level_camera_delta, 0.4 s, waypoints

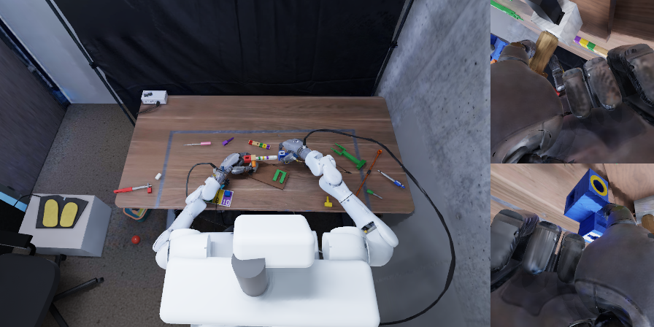R 151 1202 698, -26 96 5, 0 5 -100, 25, tips -51 -148 238, -49 -183 239, -25 -147 137, -3 -149 133, 15 -155 126. L 10 1249 689, 86 50 8, -9 0 100, 19, tips -69 152 225, -70 181 226, -35 153 129, -16 156 127, 5 164 120. Camera 1321, -2 88 48, 100 2 0

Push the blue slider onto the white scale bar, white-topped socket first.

R495500498500499499475i500500500 L502501498500501500481t500500500r500500500
